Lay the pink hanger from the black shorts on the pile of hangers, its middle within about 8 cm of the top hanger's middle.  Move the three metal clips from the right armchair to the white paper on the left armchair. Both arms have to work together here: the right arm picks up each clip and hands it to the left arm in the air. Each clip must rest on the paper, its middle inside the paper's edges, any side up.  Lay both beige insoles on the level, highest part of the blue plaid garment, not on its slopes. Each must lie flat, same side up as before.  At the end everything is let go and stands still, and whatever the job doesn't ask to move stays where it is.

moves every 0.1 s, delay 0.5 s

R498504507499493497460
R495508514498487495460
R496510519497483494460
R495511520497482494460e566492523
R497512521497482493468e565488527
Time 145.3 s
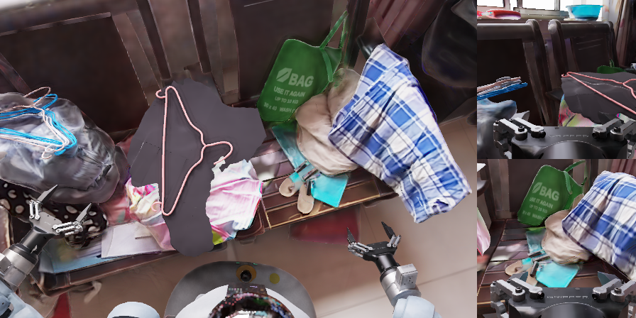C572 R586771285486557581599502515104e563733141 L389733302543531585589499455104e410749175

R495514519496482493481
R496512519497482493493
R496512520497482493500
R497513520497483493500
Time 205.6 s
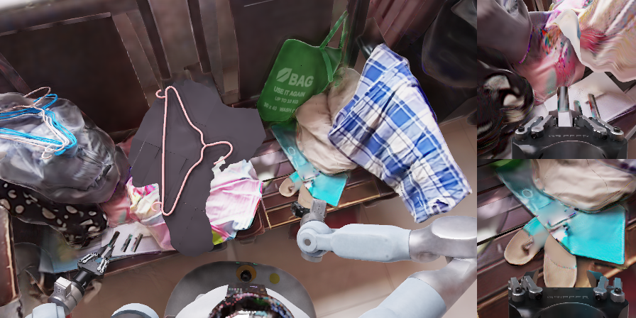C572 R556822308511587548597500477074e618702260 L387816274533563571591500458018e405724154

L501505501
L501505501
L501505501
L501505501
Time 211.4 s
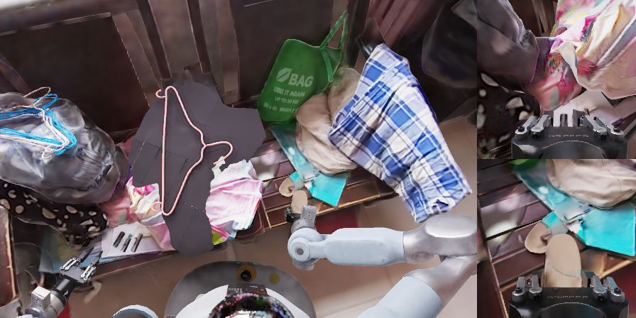C572 R547818303509587549598501480056e616705262 L384795269532563571591499460030e407712146

hold
hold
hold
hold
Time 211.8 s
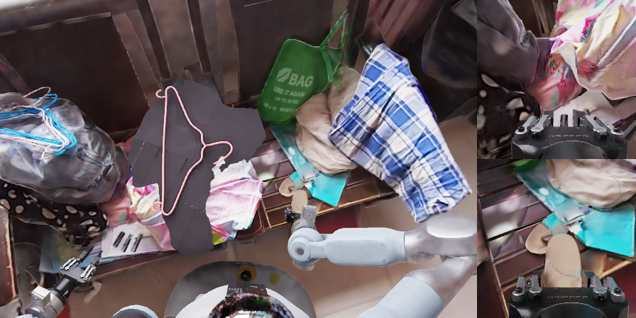C572 R547817304509587549598501480056e617704261 L384794269532563571591499460031e407712146

R506490508500497500490
R512480516500495500490
R520468526501494500490
R522461530501492501490
R526457534502491501490e524470463
R526457534501491500490e521476462
R527458535501492500490
R528458537502492500490
R530463534502494500490
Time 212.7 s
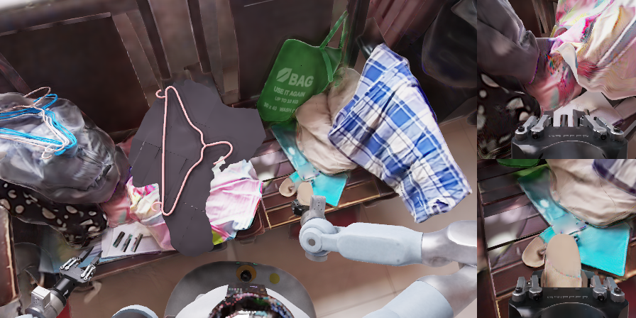C572 R553808310505587549599501489056e623695255 L384794269532563571591499460031e407712146

R529467532501494500490
R527473528501495499490
R526476526502497499490
R523480523501496500490
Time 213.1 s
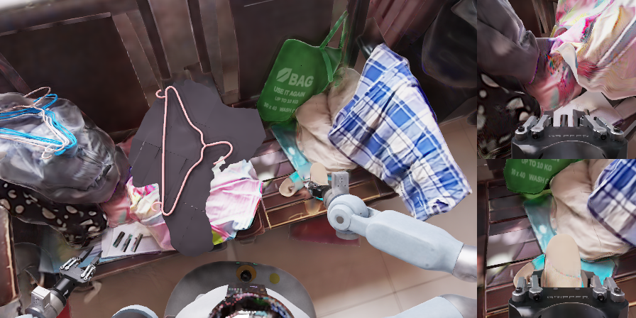C572 R562791323497587549600501503056e631685241 L384794269532563571591499460031e407712146

R525480523501496500490
R528481524501497500490
R527482523500497500490
R528482523500497499490
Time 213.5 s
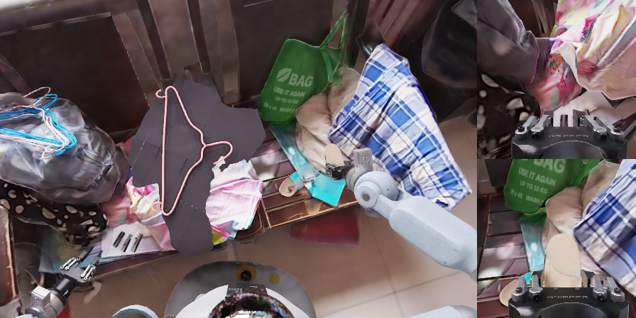C572 R573779334493587549599501512056e634680234 L384794269532563571591499460031e407712146

R528482524501497499490
R528484523501497500490
R530485522500497499490
R531485522500497499490e493478512
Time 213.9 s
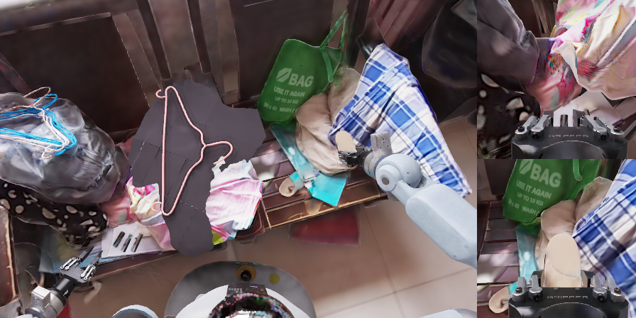C572 R581771342489587549598502519056e634677232 L384794269532563571591499460031e407712146

R530484523500497499490
R532484523501498499490
R530484522501497499490
R530486521500497500490e490483517
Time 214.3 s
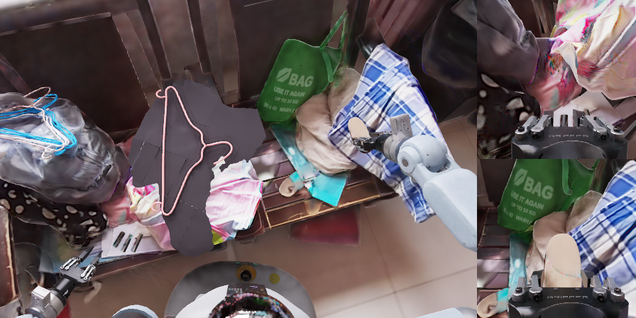C572 R590764351486586549597502525056e633672234 L384794269532563571591499460031e407712146

R530486523500497500490e487480521
R534489523
R535492523501499498490
R534499522
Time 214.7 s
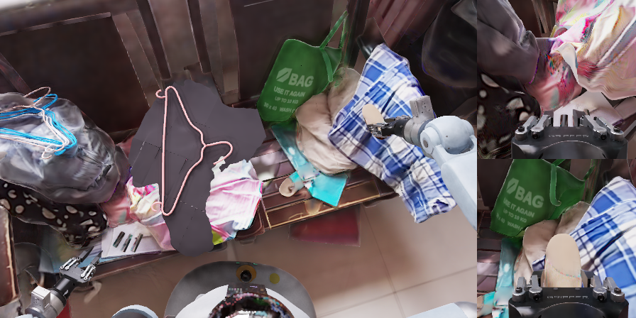C572 R601758359483586548595501531056e630666239 L384794269532563571591499460031e407712146

R535504522500499499490e484499529
R535509520e483503531
R536510519
R524508511
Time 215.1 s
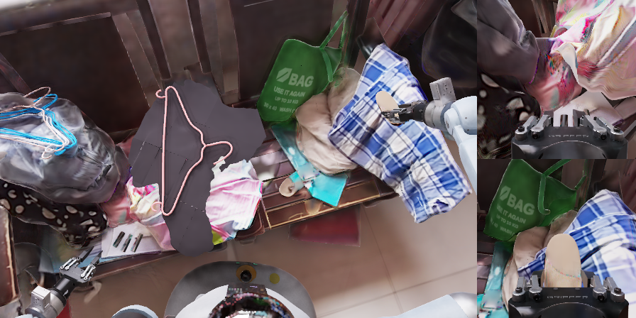C572 R611752368480586547593502536056e626661246 L384794269532563571591499460031e407712146

R520507510
R517508511
R518509511
R514505508
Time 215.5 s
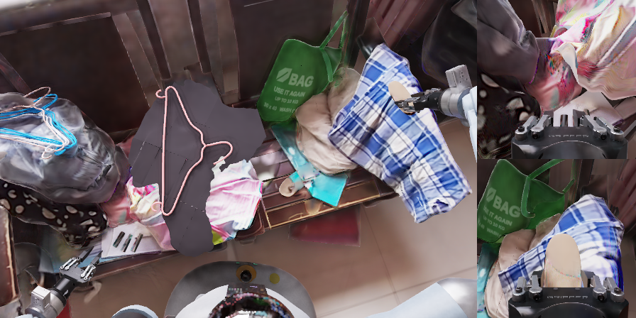C572 R622754377479586547592501538056e621661257 L384794269532563571591499460031e407712146

R509505506
R506507504
R505509503
R504507503
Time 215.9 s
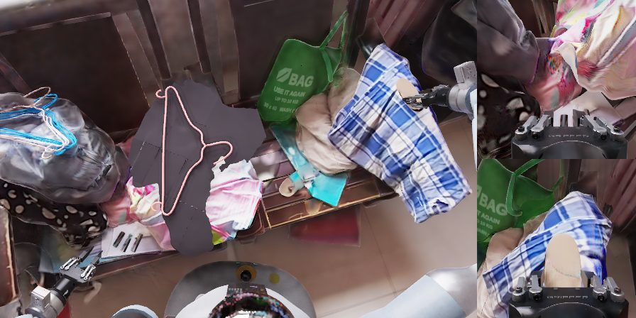C572 R629757381480586547593501538056e617665263 L384794269532563571591499460031e407712146

R503505503
R502505502
R501503502
R500503501
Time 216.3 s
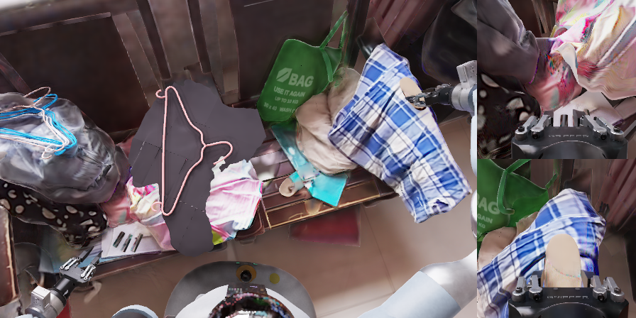C572 R633760383480586547593501537056e615669267 L384794269532563571591499460031e407712146

R500504501
R500504501e496500505
Re496499504
hold
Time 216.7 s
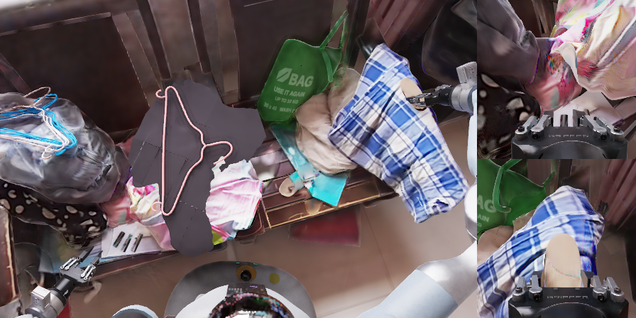C572 R634762383481586547593501537056e614671269 L384794269532563571591499460031e407712146

R501499500
hold
hold
hold
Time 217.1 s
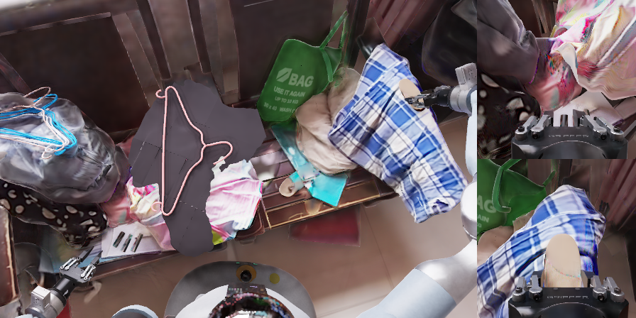C572 R634764384480586547593501537056e613672269 L384794269532563571591499460031e407712146

hold
hold
R500500500500500500518 L504487503500502500500
R500500500500500500518 L509474506500504500500
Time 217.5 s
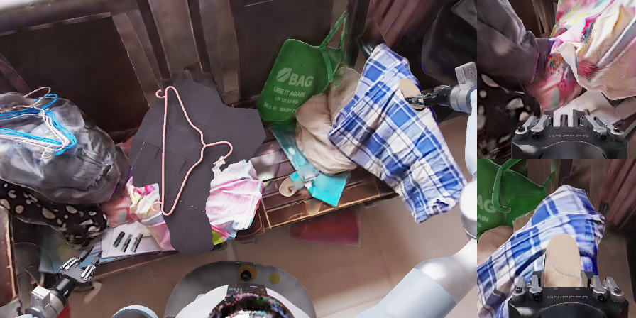C572 R634764384480586547593501537056e613672270 L384794269532563571591499460031e407712146

R500500500500500500514 L511466509501505500500
L512465509501506500500
L512466509501506501500
L507478506500504501500
R499496500 L508478506500504500500
R498493499 L510472507500504500500
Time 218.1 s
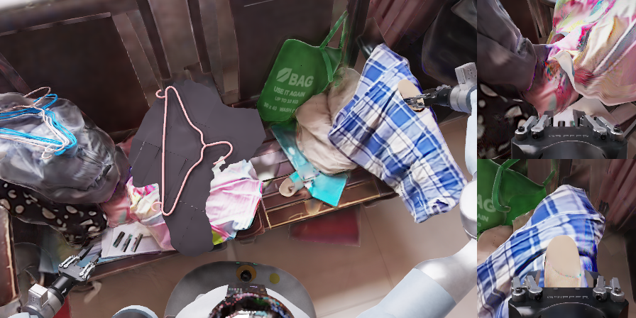C572 R634764384480586547593501537070e613672270 L386788270534562570590499457031e406710146

R498491499 L512466509501505501500
R500495499 L509477506501504501500
R495491497499499500500 L509477508500504501500
R489486493499497500500 L512472510500505500500
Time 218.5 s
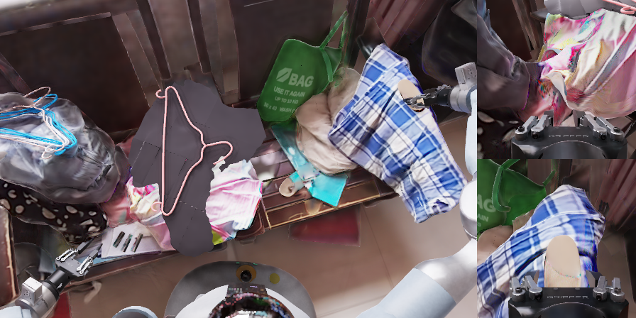C572 R634763384480586547593501537072e613671270 L390776273539562569588499452031e404706146

R485481493500496500500 L514467513501506500500e490500506
R490489495 L509479508500503500500e494503504
R487496493499495500500 L511479513501503501500
R483500488499492500500 L515476516500503501500
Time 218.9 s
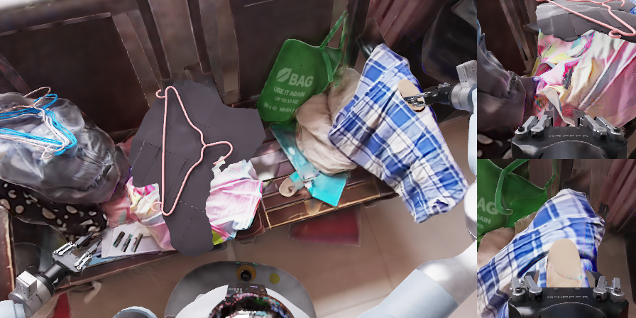C572 R633761384480586547593501538072e614669268 L393765276542561567585499447031e402703146

R480500487499492500500 L518472520501504501500
R487500491499495500500 L511483512501503501500
R482502489500493500500 L511485514
R476504483500489499500 L515482520500502500500
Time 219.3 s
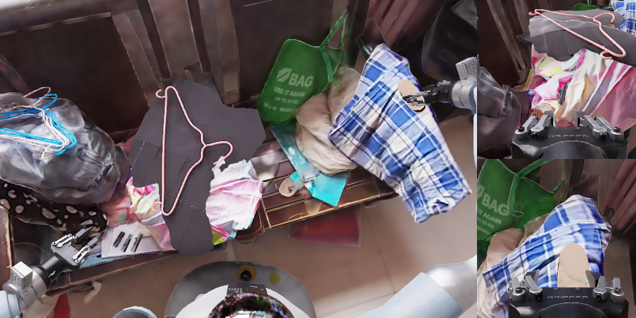C572 R629755382479586546591500541072e615664266 L397756280546561565582499443031e399703148

R481504487499492500500 L513485515
R479504488499492500500 L512488516e483490512
R475505484499489499500 L515487522e478487517
R468508480498486499500 L521488525499501501500
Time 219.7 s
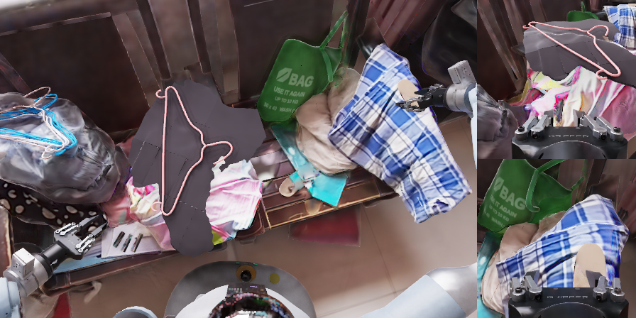C572 R622755377475587542586500551072e616661263 L403747286548561563580499440031e394702151

R469509480498485499500 L521490527
R470511481499485499500 L522490529500501501500e472488529
R470512481499484499500 L522493528499500501500e472482531
R470515481498483499506 L520498526
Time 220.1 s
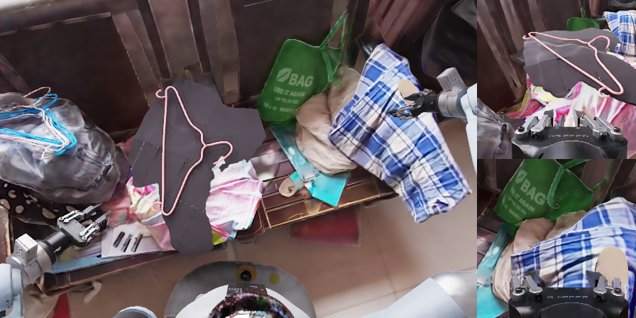C572 R614757371471588538578499562072e617659261 L408741294548561563580499440031e387701157

R471516483498483499506e499507505 L521497528499500501500
R472519483498483499500e498510507 L521497529499499501500e476487538
R472520484498483500500 L522497529e477481539
R474522485498482499500 L521499527499498502500
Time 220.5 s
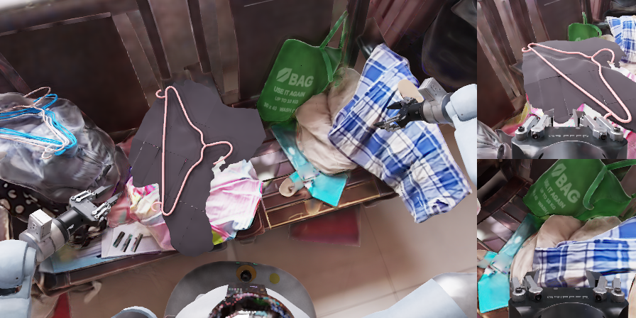C572 R604760365466589531565499576072e617657260 L415736304548561563580499440031e378699165

R474523487498482498500 L519499528499496501500
R477524487498483498500 L522500528499495500500e485485543
R477524488498482498500e490514515 L521501528499493501500e487482545
R479525488498482498500e490516515 L522504527499491501500
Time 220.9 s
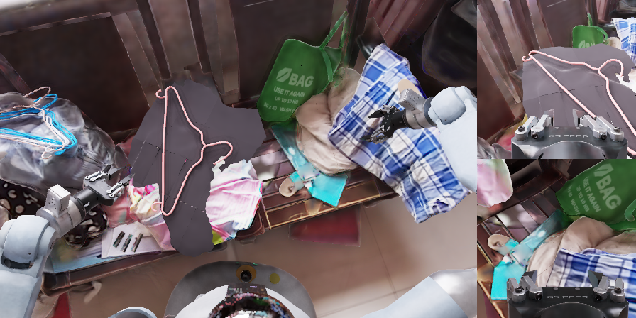C572 R591768356461590518542500591077e616659263 L423735318546563563581499442031e367694182

R476524489499482500500 L523504527500490501500
R477524488499482499500 L523506526499488501500
R479525488498482498500 L523506526500486500500
R478524489498482498500 L523508525500485500500
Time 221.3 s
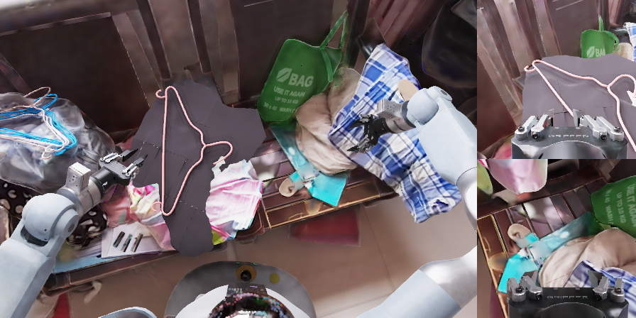C572 R581777350460592505516502599077e611662269 L430734330540564566586499449031e360689199

R479525488498482498500 L522511523499483500500
R479525488498482499500 L521511521499482501500
R478525488498483499500e484519513 L519511519499482501500
R480526489499484498500e485520511 L517512518499483500500
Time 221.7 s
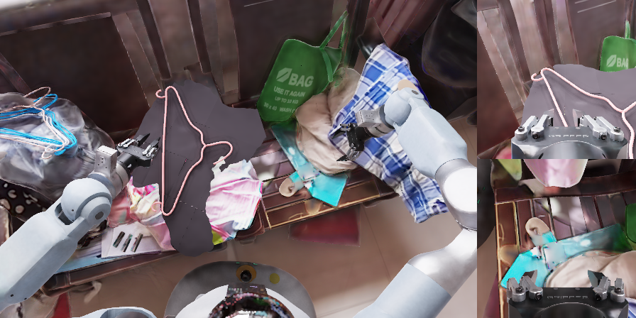C572 R573786346462592494492503600077e607667275 L437735341528565571593499464031e357685218

R478526489499485499500 L516511518500482500500
R480528490499487500500 L515510517500481500500
R483529492499490500500 L515510516500483500500
R491519496500495499500 L509507511500490500500
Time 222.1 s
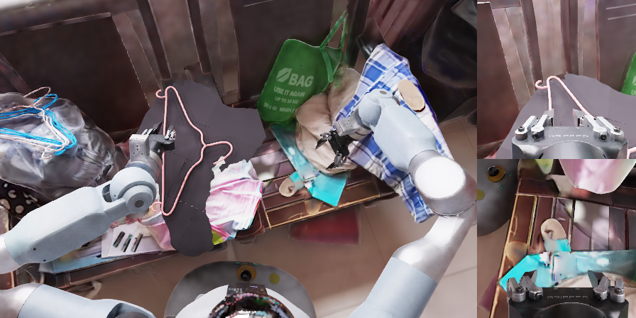C572 R563797340468593481462507592077e597673283 L445738352506564576600499493031e364679251

R494516497500497499500 L507506508500491500500e527486524
R495517497500497499500e498518500 L505506508500489500500e532480526
R493519495499497500500e498520500 L506503510501490501500
R493513497 L502503508500492501500
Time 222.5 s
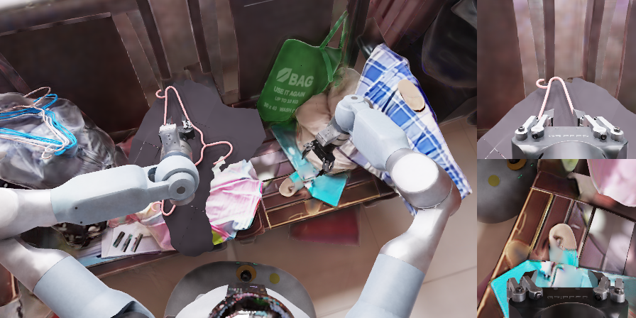C572 R554808335475593473444509582077e591681288 L451742358485564575598498521031e378677276

R498511499500499500500 L504504506500494500500e524481513
R497509500 L503502506501494500500e523479511
R496509499 L502500506501495501500
R498507500 L501501504500496501500
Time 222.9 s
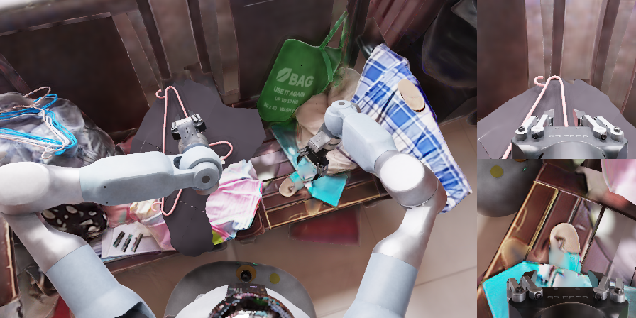C572 R552816333478593471439510578077e588687289 L454744362475564572594498535031e391673287

R499506500e503508498 L501502503500497501500e516484505
R499505501e503508497 L501502503500497501500e518480505
R498505500 L501499504501497501500
R499505500 L501500504501497500500
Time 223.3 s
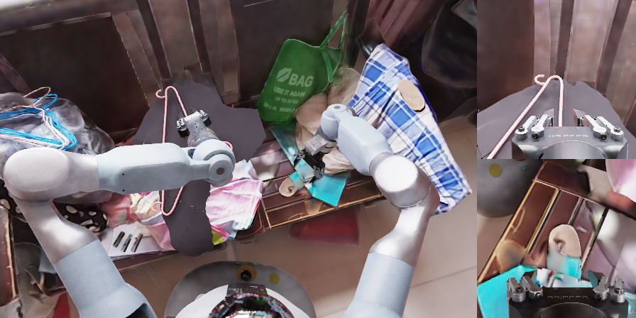C572 R550819332478593470438510578077e586690290 L456745363469565570590497543031e399668292

R499504501 L501502502e514485502
R499502501 L501502500e512485501
L499497502
hold
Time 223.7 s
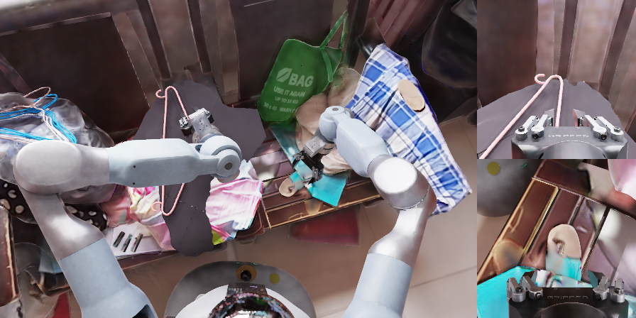C572 R550822331478593470437510577077e586693289 L457746365465564568588498548031e405662295

hold
hold
hold
hold
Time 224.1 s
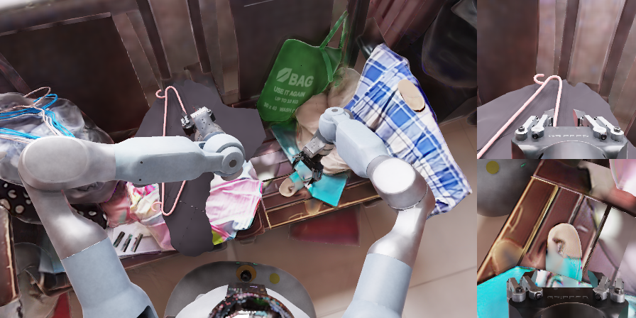C572 R550823331478593470438510578077e586694289 L457746365463564567587497550031e409658296

hold
R499502499 L499502500
R497503498 L499504501
R496503497500499500500 L499506501e508492501
R496502497 L499506501e509490501
R496503497 L498502502
R497503497 L497503502501500500500
R496504496 L498505501
R497503496500499500500 L498506500
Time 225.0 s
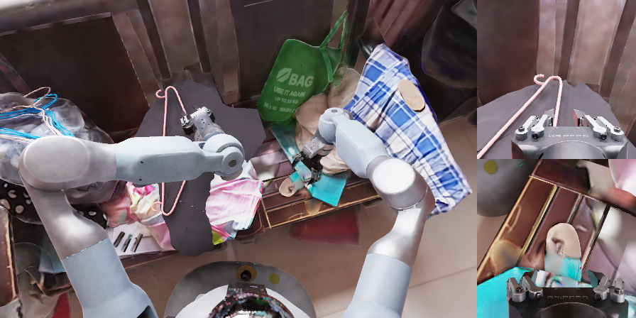C572 R549824331478593471438510578077e586695289 L457747366463564568587497550031e409658296

R497503496e503506497 L498506500e505497501
R497503496e503507497 L498506501e505497501
R496504496 L499504502
R497503497 L499504501
